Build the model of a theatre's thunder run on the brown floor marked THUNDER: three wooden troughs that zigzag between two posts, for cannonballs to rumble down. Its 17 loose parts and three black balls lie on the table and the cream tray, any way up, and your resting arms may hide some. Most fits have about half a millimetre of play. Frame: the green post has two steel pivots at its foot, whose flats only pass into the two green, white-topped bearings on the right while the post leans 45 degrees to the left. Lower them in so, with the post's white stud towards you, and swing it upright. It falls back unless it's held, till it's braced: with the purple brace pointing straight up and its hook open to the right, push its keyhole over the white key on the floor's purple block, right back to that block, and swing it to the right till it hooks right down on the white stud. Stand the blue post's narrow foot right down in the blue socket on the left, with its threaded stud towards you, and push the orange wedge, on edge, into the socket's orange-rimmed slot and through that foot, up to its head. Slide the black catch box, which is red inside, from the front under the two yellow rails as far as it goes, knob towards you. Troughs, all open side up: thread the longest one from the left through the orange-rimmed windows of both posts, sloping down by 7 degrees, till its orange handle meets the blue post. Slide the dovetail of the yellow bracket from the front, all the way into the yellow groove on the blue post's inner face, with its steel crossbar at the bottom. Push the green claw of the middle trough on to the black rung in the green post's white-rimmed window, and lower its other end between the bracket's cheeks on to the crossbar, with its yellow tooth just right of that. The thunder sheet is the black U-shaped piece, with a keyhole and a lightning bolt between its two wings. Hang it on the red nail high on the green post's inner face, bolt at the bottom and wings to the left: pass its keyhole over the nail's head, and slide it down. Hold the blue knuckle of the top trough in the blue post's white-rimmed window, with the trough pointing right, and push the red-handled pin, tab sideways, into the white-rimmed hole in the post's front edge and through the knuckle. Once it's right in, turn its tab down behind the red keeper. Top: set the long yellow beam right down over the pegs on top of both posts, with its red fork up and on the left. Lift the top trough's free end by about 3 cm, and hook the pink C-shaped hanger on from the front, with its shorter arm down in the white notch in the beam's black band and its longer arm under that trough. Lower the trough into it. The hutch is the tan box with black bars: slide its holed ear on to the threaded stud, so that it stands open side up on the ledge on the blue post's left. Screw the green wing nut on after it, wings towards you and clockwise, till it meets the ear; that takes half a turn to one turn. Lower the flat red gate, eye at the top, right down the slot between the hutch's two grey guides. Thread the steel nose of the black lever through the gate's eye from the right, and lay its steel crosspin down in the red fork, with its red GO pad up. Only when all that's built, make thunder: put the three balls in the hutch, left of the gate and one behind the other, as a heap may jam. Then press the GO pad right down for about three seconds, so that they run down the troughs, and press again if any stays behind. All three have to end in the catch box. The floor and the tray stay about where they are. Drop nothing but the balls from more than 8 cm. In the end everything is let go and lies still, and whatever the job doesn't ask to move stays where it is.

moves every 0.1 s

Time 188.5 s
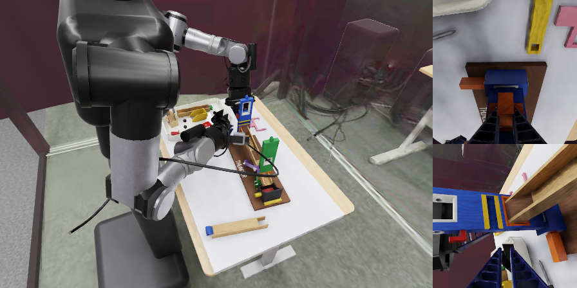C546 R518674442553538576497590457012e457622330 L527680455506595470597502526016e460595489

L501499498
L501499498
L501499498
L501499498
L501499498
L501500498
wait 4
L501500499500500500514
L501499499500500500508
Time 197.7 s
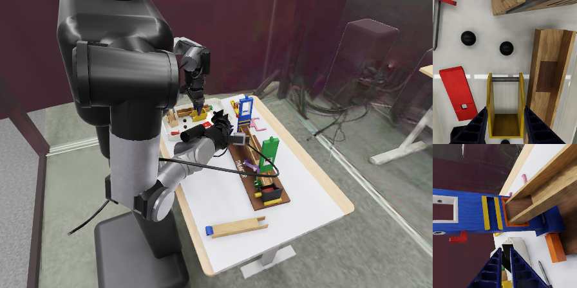C546 R518674441553538576498590457012e457621328 L476693488493600497460500591042e420595500

R499500478495497494500 L502494496
R499500473492496492500 L503489494
R500502471490495490500 L504481497
R501502474489494488500 L505474500
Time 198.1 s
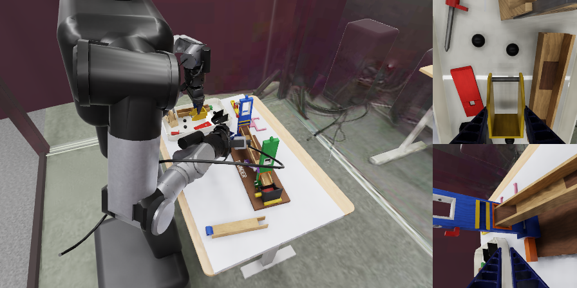C546 R518675430553540574512583446012e458619319 L476688486493600497459500591042e419593501

R501505478489494488500 L507468505500502499490
R501505482490494489500 L509465508500503499490
R500504488492496492500 L508472509
R501503490493497493500 L509472507500504499490
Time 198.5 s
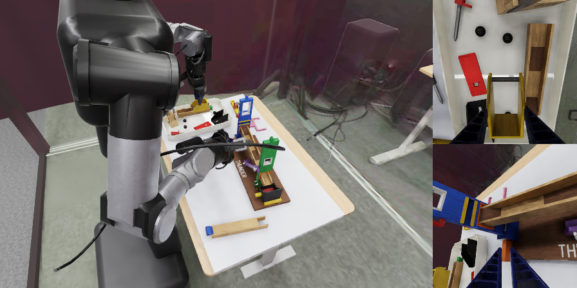C546 R519676423554543572527572437012e460617313 L478676488493600496462501593042e420587505

R501502490493496492500 L509468508500507500490
R501504487492495491500 L512464511500507499490
R501504488492495491500 L511463507500509499490
R502504488492495491500 L510462504500511499490
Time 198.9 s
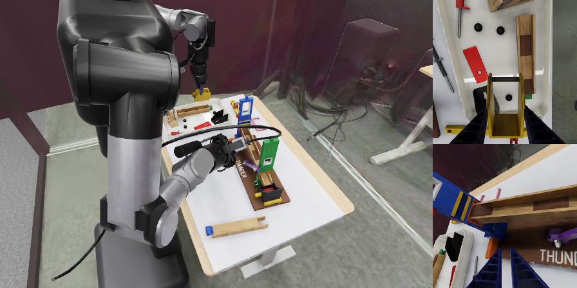C546 R520678418555544571540560431012e461616310 L481663490492600496474501596042e422580508

R502503490493496492500 L510466501500511498490
R503503490492495490500 L510466500500513498490
R503503489491494489500 L509464497499516499490
R502503490493496492500 L509472498500512499490
